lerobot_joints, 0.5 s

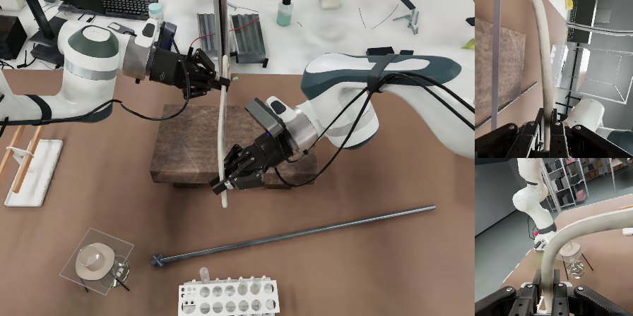R joints 7 15 30 -119 73 111 -107, 343 -1 298, -48 82 -32, 86 36 -36, 18. L joints -8 29 -27 -94 -75 130 14, 584 -6 352, -4 -95 -31, 14 -32 94, 11. Camera -11 -29 932, 55 -2 -83, 1 -100 2
{"right_j1.pos": 6.9, "right_j2.pos": 14.9, "right_j3.pos": 30.3, "right_j4.pos": -118.5, "right_j5.pos": 73.5, "right_j6.pos": 111.0, "right_j7.pos": -106.8, "right_grip.pos": 21, "left_j1.pos": -7.8, "left_j2.pos": 28.9, "left_j3.pos": -26.9, "left_j4.pos": -94.3, "left_j5.pos": -74.7, "left_j6.pos": 129.8, "left_j7.pos": 14.4, "left_grip.pos": 13}

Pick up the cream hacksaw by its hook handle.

{"right_j1.pos": 6.9, "right_j2.pos": 15.0, "right_j3.pos": 30.3, "right_j4.pos": -118.5, "right_j5.pos": 73.4, "right_j6.pos": 111.0, "right_j7.pos": -106.7, "right_grip.pos": 0, "left_j1.pos": -7.8, "left_j2.pos": 28.8, "left_j3.pos": -27.0, "left_j4.pos": -94.4, "left_j5.pos": -74.8, "left_j6.pos": 129.7, "left_j7.pos": 14.4, "left_grip.pos": 57}
